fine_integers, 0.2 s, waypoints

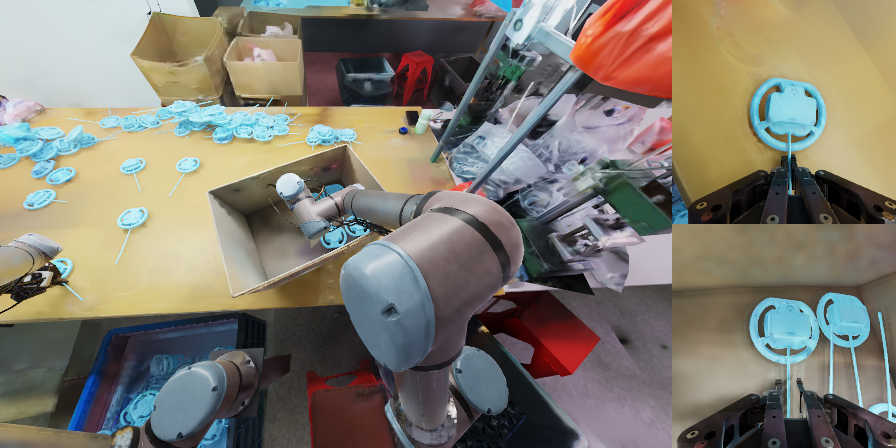R 552 62 32, 29 -18 -94, 20 -95 24, 20. L 313 945 19, 24 7 -97, 86 -49 17, 4. Camera 75 18 755, 51 -5 -86, -5 -100 3
55241,6179,3225,28768,3506,3938,1986,31340,94470,1948,26307,15569,3708,448

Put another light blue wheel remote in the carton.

52869,6288,6979,28778,3527,3878,1947,31330,94505,3443,26299,15577,3715,33
